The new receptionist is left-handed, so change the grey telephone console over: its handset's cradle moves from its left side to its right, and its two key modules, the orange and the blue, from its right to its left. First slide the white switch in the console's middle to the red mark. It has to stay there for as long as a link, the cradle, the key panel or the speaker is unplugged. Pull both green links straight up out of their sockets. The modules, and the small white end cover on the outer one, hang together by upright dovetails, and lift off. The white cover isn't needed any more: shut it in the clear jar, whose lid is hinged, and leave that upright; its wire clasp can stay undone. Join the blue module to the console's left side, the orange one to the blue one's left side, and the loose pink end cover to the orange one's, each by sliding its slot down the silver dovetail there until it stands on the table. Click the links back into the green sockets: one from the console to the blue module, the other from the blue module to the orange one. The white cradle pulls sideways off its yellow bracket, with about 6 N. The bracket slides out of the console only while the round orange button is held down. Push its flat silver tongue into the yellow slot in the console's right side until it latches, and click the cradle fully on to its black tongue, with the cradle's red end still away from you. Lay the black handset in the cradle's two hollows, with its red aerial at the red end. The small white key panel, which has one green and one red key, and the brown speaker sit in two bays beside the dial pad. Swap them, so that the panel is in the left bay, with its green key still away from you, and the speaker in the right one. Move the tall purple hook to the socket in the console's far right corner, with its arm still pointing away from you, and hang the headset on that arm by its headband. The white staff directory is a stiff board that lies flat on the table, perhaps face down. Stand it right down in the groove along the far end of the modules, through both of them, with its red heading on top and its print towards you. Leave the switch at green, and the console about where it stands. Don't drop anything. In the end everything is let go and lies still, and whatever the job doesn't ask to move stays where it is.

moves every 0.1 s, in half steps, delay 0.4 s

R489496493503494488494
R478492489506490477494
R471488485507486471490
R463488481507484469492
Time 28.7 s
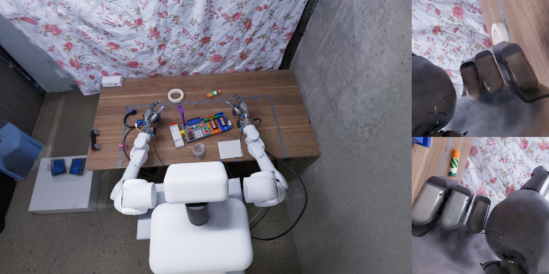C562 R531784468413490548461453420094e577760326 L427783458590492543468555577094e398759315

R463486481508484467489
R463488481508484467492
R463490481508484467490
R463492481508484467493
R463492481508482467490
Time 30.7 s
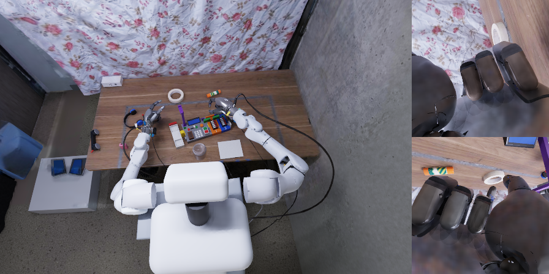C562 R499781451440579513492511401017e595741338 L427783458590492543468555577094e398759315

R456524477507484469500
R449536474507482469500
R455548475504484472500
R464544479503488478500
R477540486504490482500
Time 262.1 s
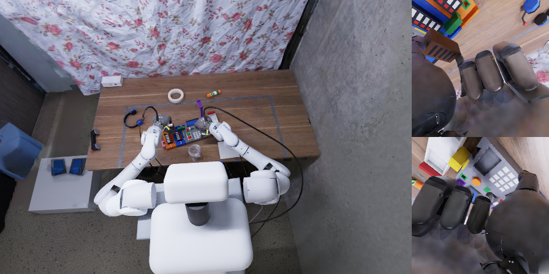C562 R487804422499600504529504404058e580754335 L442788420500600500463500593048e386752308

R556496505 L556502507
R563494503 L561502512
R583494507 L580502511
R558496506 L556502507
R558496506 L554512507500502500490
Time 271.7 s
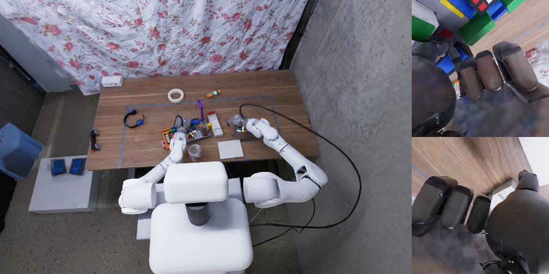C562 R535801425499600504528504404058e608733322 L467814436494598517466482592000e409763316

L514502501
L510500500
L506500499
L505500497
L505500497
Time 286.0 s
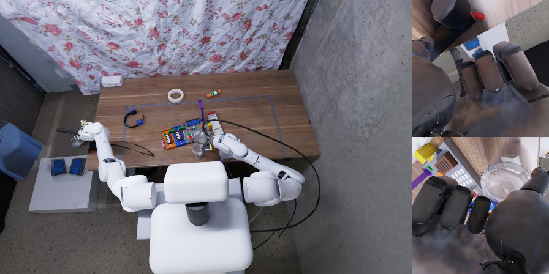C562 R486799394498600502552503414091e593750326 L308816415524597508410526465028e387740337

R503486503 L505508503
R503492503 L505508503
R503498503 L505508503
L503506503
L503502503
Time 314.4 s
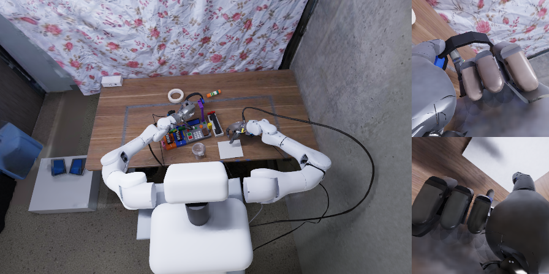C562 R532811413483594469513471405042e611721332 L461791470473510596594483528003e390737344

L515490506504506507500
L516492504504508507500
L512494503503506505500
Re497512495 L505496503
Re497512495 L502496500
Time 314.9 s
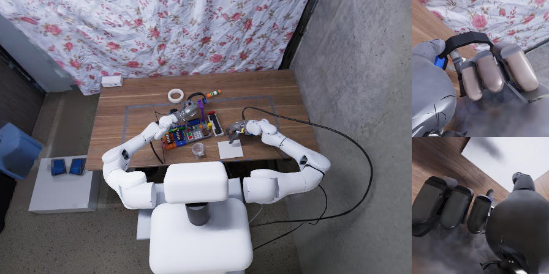C562 R532811413483594469513471405042e610723331 L465789471478505597597489522003e391735346

hold
hold
hold
L505498495498510500500
L509500488498520500500
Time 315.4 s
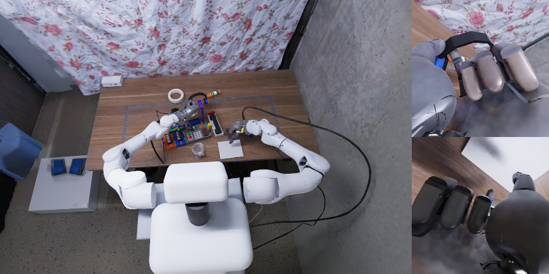C562 R532811414483594469513471405042e610724331 L467789472481503598598492520003e392735347

L504500482500514500500
L502502476500506502500
L512504466
L513504464
L509506471
L507508479
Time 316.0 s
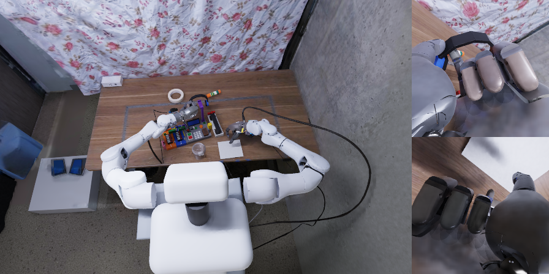C562 R532811413483594469513471405042e610724331 L468789469490504599599492510003e390733346

L504512484
L504514484
L503510488
L502510492
L501512496
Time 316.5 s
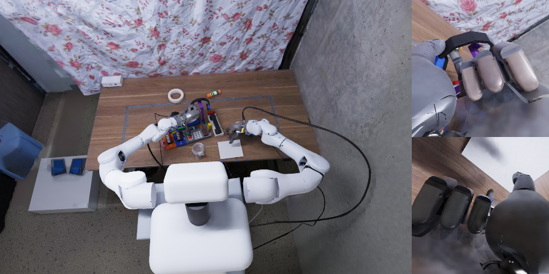C562 R532811414483594469513471405042e610724331 L471789463491504600599492509003e387734344

L501518496
L501514496
L500508498
hold
hold
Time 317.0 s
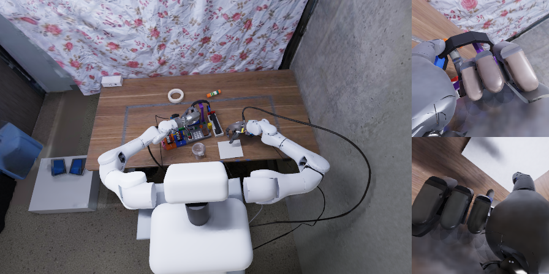C562 R532811414483594469513471405042e610724331 L471792461491504600599492509003e387734343

hold
L502506499
L502512499
L500516498
L500516498
L500516498
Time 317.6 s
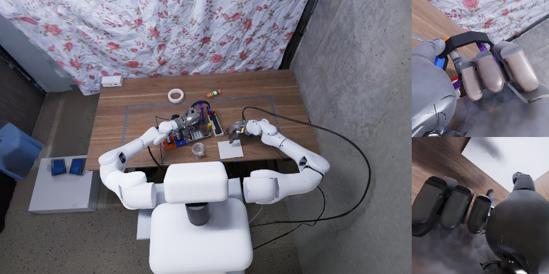C562 R532811414483594469513471405042e610724331 L471793461491504600599492509003e388735343

L502514499
L500510498
L500508498
L500500500
hold
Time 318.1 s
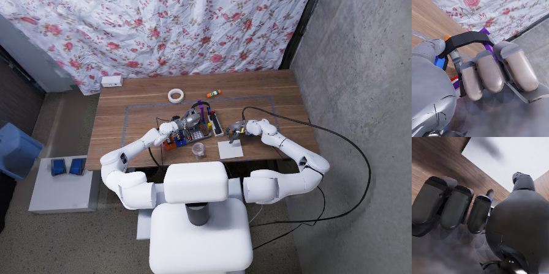C562 R532811414483594469513471405042e610724331 L471796461491504600599492509003e389736343

hold
hold
hold
L498500500500500500527
L500500500500500500527
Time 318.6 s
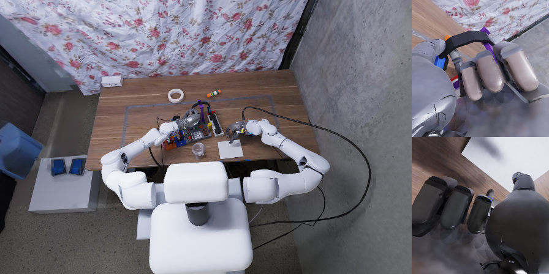C562 R532811414483594469513471405042e610724331 L472796461491504600599492509003e389737343

L500500500500500500515
hold
hold
hold
hold
hold
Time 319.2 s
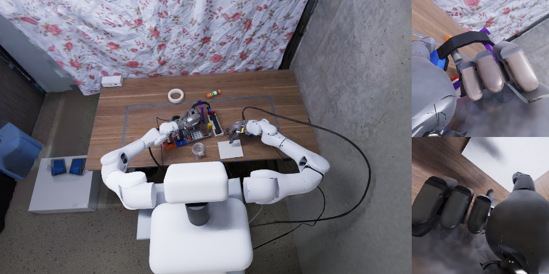C562 R532811414483594469513471405042e610724331 L471796461491504600599492509024e389736342

R503518505500502500500 L501498478
R506536510 L505498454
R503542503 L505488437497502493500
R500538498 L504476431493504486500
R499522498 L499480459494502490500
R500510484 L500472465494504490500
R502504474 L500460455492506484500
R504502472 L496456454492506482500
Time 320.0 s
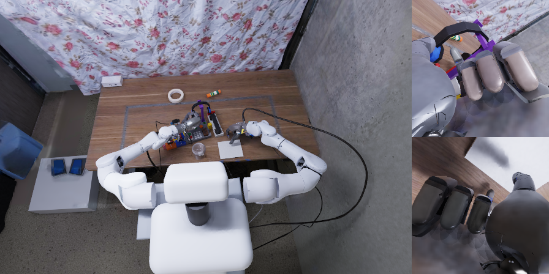C562 R533817415483594470512471405042e608727331 L472794452492506600599489509025e384735338

R504500472e509498478 L497456450492504482500
R503500468e510498474 L498454446490504481500
R504502466 L499456451490506483500
R505502468 L499454452492506484505
R505502468 L498452448490506481505
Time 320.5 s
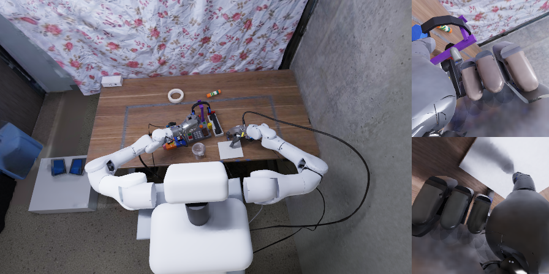C562 R533819411483594469512471405042e609726329 L472786440497514599597476506025e376730331

R505502470 L499458451492506484500
R504502474 L497458452492506484500
R503502478e503504480 L498454446490506481500
R502502482e501508480 L499458452492504484500
R499502487 L499460451492504484500
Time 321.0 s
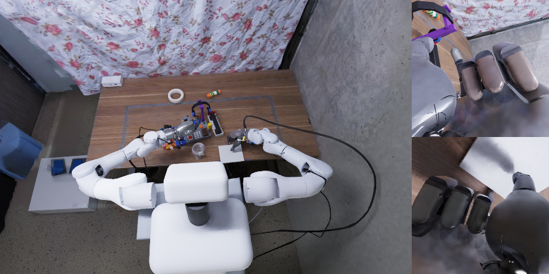C562 R534819404482594470512471405042e612724324 L472774427506524597592461505028e369722323

R497500493 L498456446490506481500
L499460451490506483500
L499460451490506483505
Re495518488 L499458451492506484505
Re495520486 L498464456493504486500
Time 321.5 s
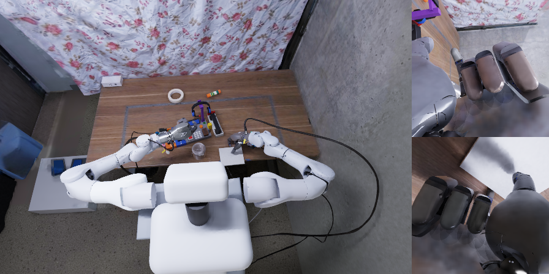C562 R535819400482594469512471405042e613724321 L472764414515531594584446505029e364715315

L500478467496502491500
L499482469494502492500
L499484471494504492500
L499486477497504493500
Re493522486 L498492483497500495500
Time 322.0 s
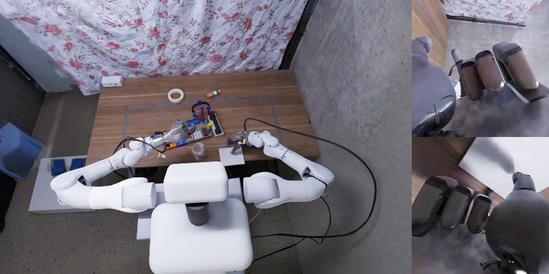C562 R534819400482594469512471405042e612726319 L472754403523536590576435506033e362709307

Re492524484 L497492487497500497500
L499492487497502497500
L498492489499502496500
L498492489499500496500e503510480
L498494491e504518476
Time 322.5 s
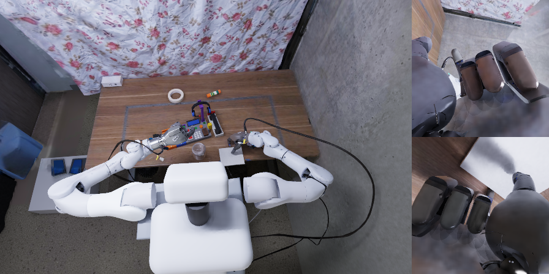C562 R535819400483594469512471405042e612727319 L472750398528538588571430508033e362709300

Re494516490 L497496495
Re494514490
hold
hold
hold
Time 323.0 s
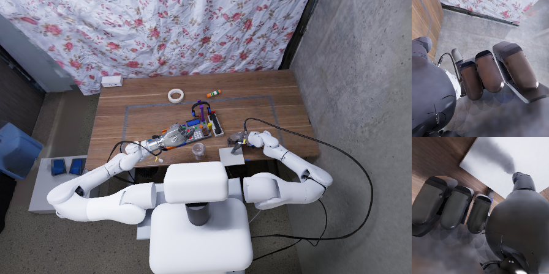C562 R535819400483594469512471405042e611729317 L472748395530539587569428508033e362710296

R501484506
R497468512
R499458504500506502500
R504458493497512505500
R510476467491520510500e511488453
R513490452489528514500e508498430
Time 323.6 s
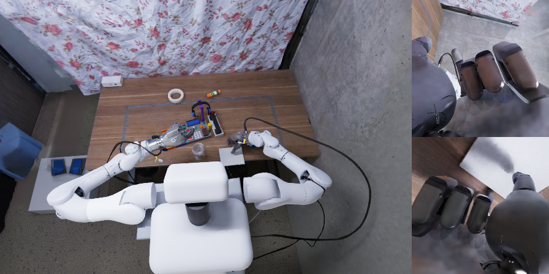C562 R534818400483593468512470405042e611730316 L472747395530538587569428508033e362710295

R514498440488532518500
R517500438488532518500
R519502437486532517500
R517500436486532517500e488516403
R517498438486534517500e483518399
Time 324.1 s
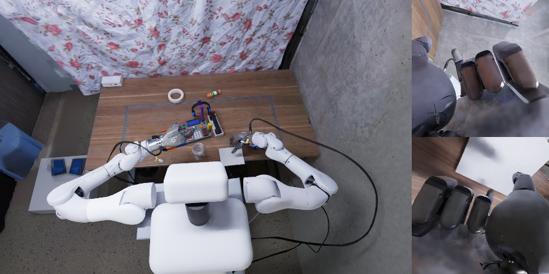C562 R535810395468589467499465406042e613727308 L472747395530538587569428508033e362710295

R516496440485534519500
R516496442485534519496
R518498443485534519500
R517500446486534517500
R515504452486534517500
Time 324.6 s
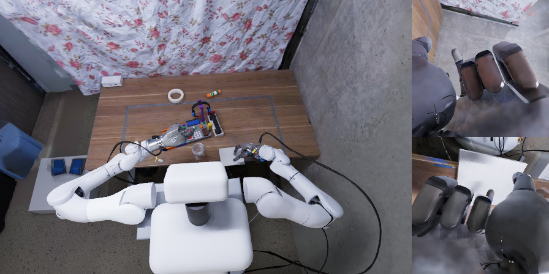C562 R539809381446578470480453414042e612728286 L472747395530538587569428508033e362710295

R509504469488534518500
R506504485488534518500
R504502493488532518500
R503502495488532518500
R503504495488532518500
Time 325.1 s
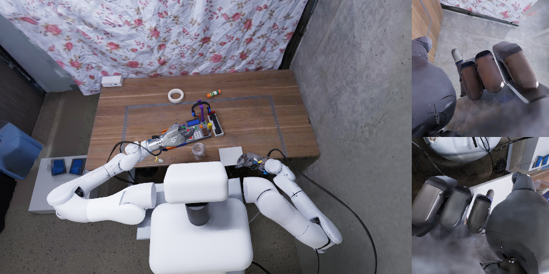C562 R541809369426564480466438429041e604729266 L472747395530538587569428508033e362710295

R503504495487534520500
R501504494487534520500
R501504494488532518500
R501504496488532518500
R500504498488534518500
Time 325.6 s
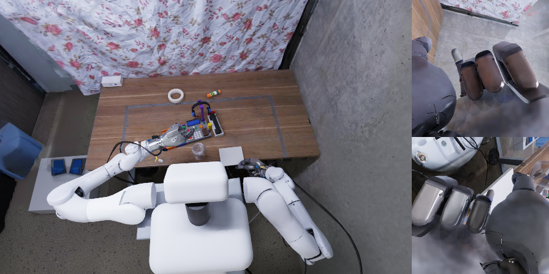C562 R542810367413549497459425448041e595733256 L472747395530538587569428508033e362710295

R502502499488534518500
R500502500487532520500
R502502500488532518495
R503502503488534518495
R503506507488534518500
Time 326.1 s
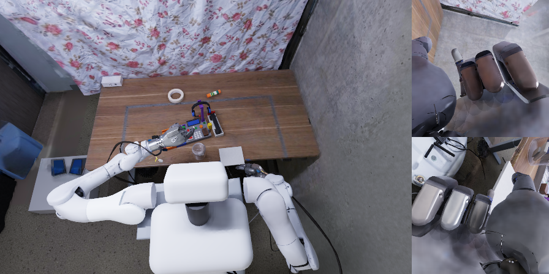C562 R542812365408535519460413470041e582738248 L472747395530538587569428508033e362710295

R504512509488532518500
R504516519490532518500
R504522528490534518500
R501514521493522511500
R502510519494516509500
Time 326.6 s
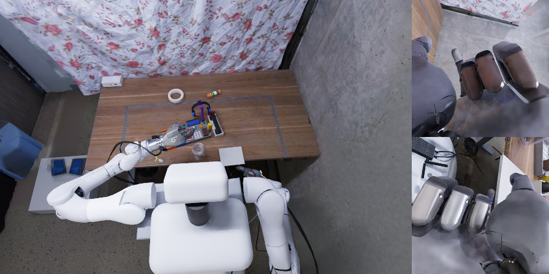C562 R542814365412524541470405492036e567743245 L472747395530538587569428508033e362710295

R502512519493518511500
R504512519493520511500
R503508515496514507500
R503506513497512505500e492506506
R502508511496512507500e496506507
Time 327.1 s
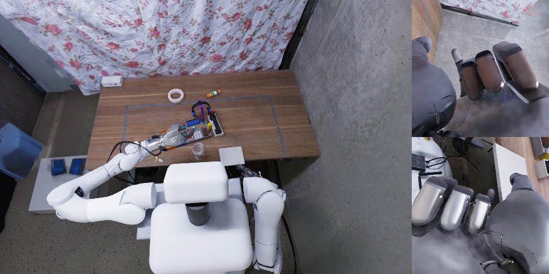C562 R542818369420518557481402505036e554749248 L472747395530538587569428508033e362710295

R503510505497508503500e505502503 Le500500502
R502508509497508505500
R501506502498504501500e506500501 Le500500502
R501506506497508503500
R501506504497506503500
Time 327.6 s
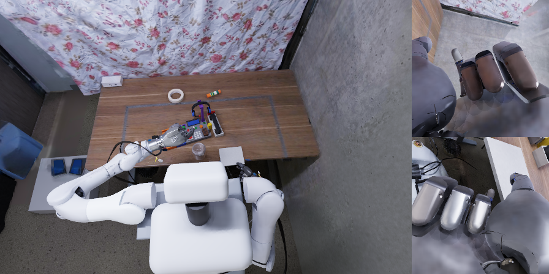C562 R542820373426516566489401510036e549752251 L472747395530538587569428508033e362710295

R498504501
Re509498498
Re509498496
hold
hold
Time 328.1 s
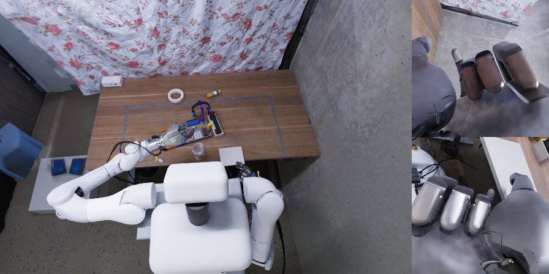C562 R542821374429515569492401513036e549753252 L472747395530538588569428508033e362710295

hold
hold
hold
hold
hold
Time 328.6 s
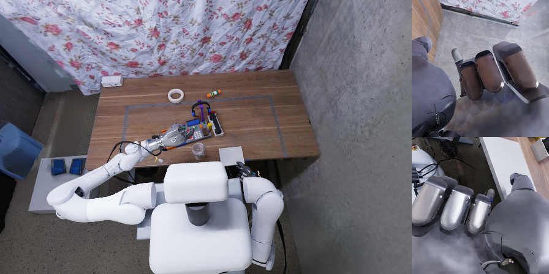C562 R542821374429515569492401513036e549753252 L472747395530538588569428508033e362710295

hold
R491504510
R482508516
R479508520
R481506518
R489502512e514502503
R491500510e516502502
R492504506
R488504509
R489502514
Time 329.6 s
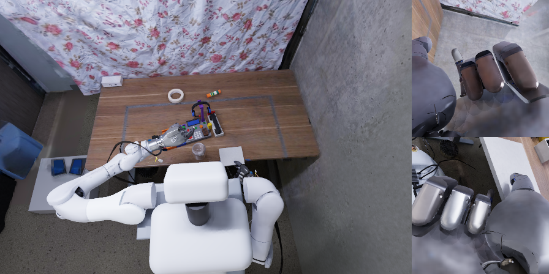C562 R538823377429515569492401514036e548754253 L472747395530538588569428508033e362710295

R491500512
R494500509
R499498506
R499498504
R501498504500500500465
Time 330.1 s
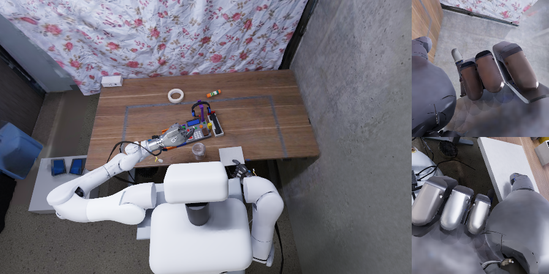C562 R536824379429515569492401514036e550755254 L472747395530538588569428508033e362710295

R501498504500500500465
hold
R503504497
R503504497
R503504497
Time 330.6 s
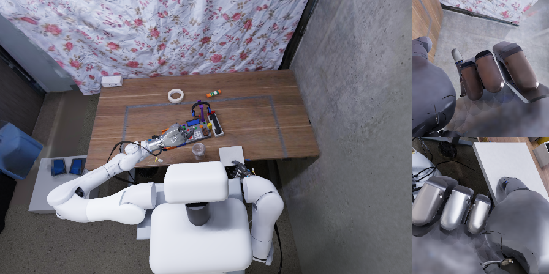C562 R535824380429514569493401513007e549755255 L472747395530538588569428508033e362710295

R502504499
R502504499
R502504499
R503504497
R503504497
R502504499
R502504499
R502492499
R502482500
R501462502
R498442508
R491428520506496508496e521504505
R485424529509492514496e541510518
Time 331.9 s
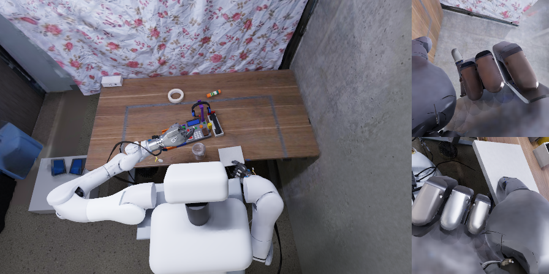C562 R535823379429516569492401514007e549756255 L472747395530538588569428508033e362710295

R483424539508486518496
R474418549509482523496
R473412561512482526496e559530571
R473412561512484527496e579520568
R469426554509482525496
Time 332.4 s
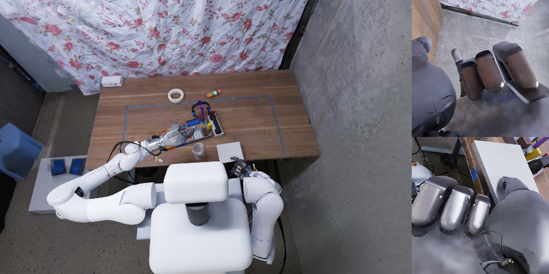C562 R532810381425509566500401513007e553757258 L472747395530538588569428508033e362710295

R457428553510480527496
R444430555510480527496e562506576
R436434555510480527496e565500575
R432454544507482522496
R435460540505484522496
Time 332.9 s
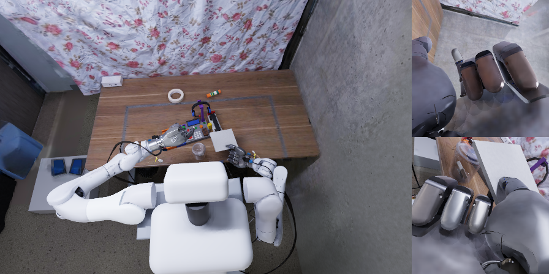C562 R523790393416484552523403508007e564763275 L472747395530538588569428508033e362710295

R442460536506486520496e530496556
R445458534508486518496e538490556
R441466531506486518496
R444466530504488517496
R445460534506488520496e512494564
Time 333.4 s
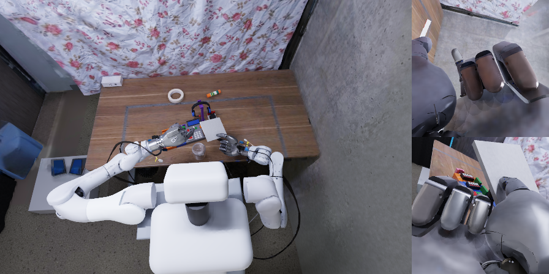C562 R508777404415464539542409507007e572765292 L472747395530538588569428508033e362710295

R445460534506488520496e515490565
R450472527505488514496
R465478518504490509496
R472476516504494509496
R474476516504494509496e507492532
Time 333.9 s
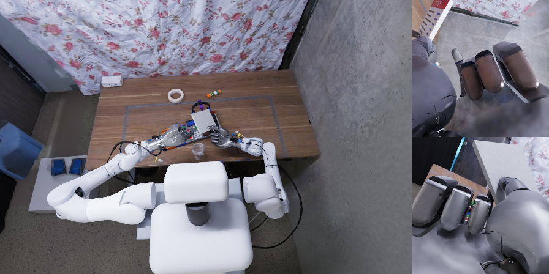C562 R496769412419449528555417508007e576764305 L472747395530538588569428508033e362710295

R474476514502494511496e511490531
R481484512503496507496
R484486508503496507496
R486484509503496507496
R486482509503498505496
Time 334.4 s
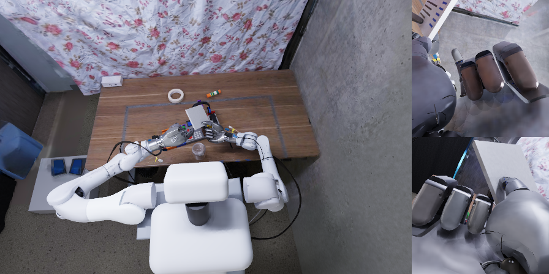C562 R488766416421442522561421510007e576763315 L472747395530538588569428508033e362710295

R486484507501498504496e506492518
R488484507501498506496e510492519
R493490504
R496492501
R498492501
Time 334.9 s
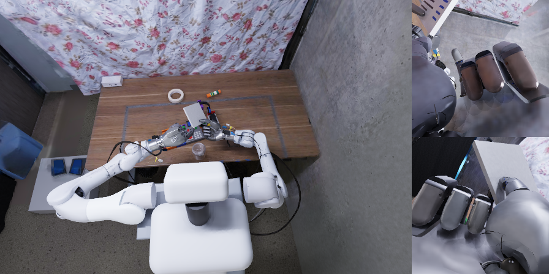C562 R485764419423439519563423510007e576762320 L472747395530538588569428508033e362710295

R500492502
R500492502
R500492502
R500492500
R500494500
hold
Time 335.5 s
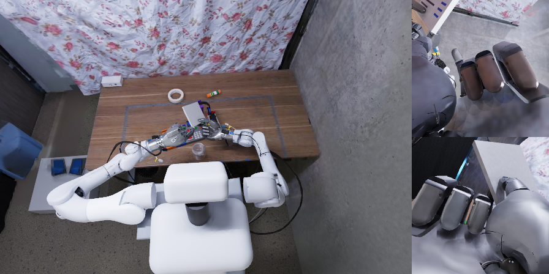C562 R483763419424438518564424511007e577761321 L472747395530538588569428508033e362710295

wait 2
L493474496486506499500
L485448494476512498500
L481426495475516502500
L476418498475516502500e500502502
L481436504487510501500e500510508
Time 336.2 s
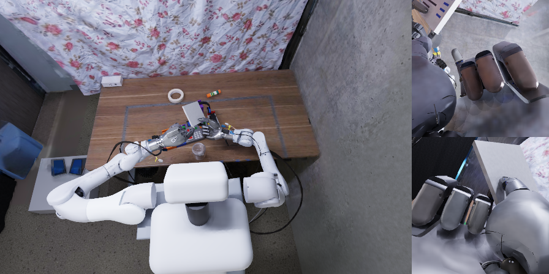C562 R483762419424437518565425511007e577761321 L471747395530541586569428510033e362709295

L482434508487510501500
L482432500475514500500
Re509494504 L482444506485510503500e499470531
R503478486505490503496e519486515 L483444504483510502500e499492541
R503458470511482507496 L487430495471514499500
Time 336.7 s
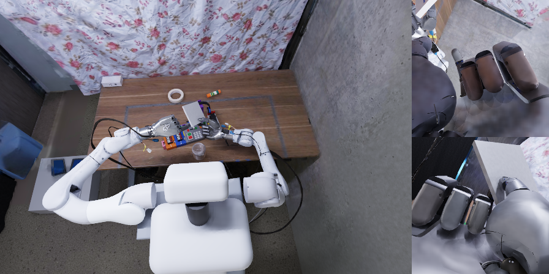C562 R483762419424437518565425511007e578761322 L468733392541559569570431518033e362706296

R505446468515480508496 L491414502471516501500
R506446466515478508496 L494410501467520502500
R506442466514478510496e533468534 L505400495461524499500e519530628
R508442467514478510496e535464535 L515390489459528499500e529516640
R506448465515478506496 L524392487461532501500e533490637
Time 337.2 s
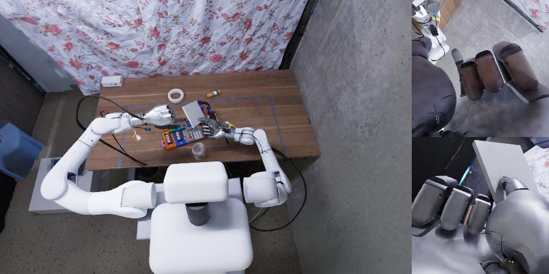C562 R484756415426434509567427512007e581759324 L465720390547572550572435526033e362700307

R504446464515478508496 L527402492465530502500e535468621
R504442466514478510496 L527420498467524502500
R504442466515478508496e524462537 L524436502469518503500
R504440464515478508496e526456537 L522446501470516503500
R504444464515478508496 L522450501472514504500
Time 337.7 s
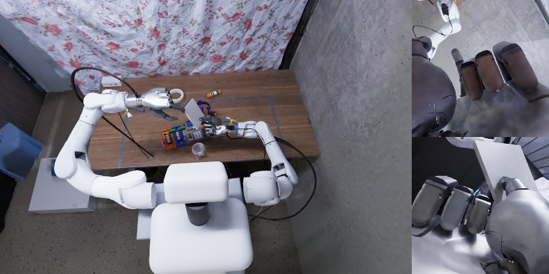C562 R486741406432428486570431516007e586752332 L466700388555582515575443534033e366703329

R503450468513480507496 L514474501485508503500
R504456474511484507496 L506496501e509508512
R503466480509488504496e513472522 Le505516505
R501480488505492503496e515474516 L502498499
R500488490504494501496 L502498499
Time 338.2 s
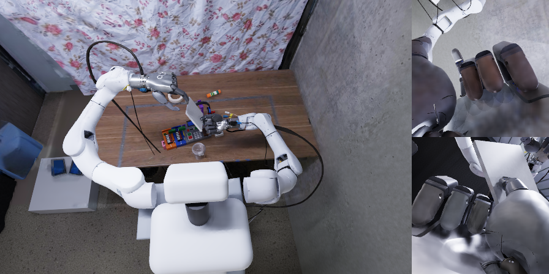C562 R487726397443426464572434521007e590744340 L472684387555582484581453536033e373695345

R501488488504494501496
R503484488503494503496
R502486490503494503496
R500490492502494500496e507482512
R500488492502494500496e507482512 Le503514503
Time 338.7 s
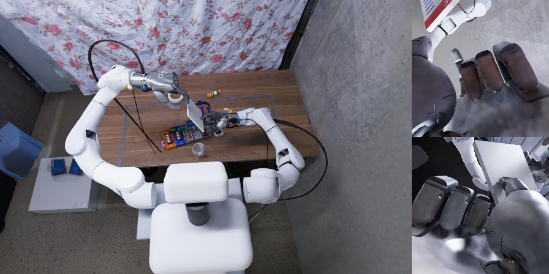C562 R488719393450426455573436524007e592739345 L472683388554582483581454536033e374696347

R502490492504496501496 Le505516503
R501492494
R500496498
hold
hold
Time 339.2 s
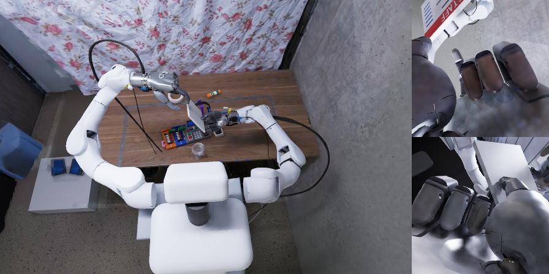C562 R489716391453427450573436526007e592737347 L472684388554583483581454536033e374697347

hold
hold
hold
hold
L512518495
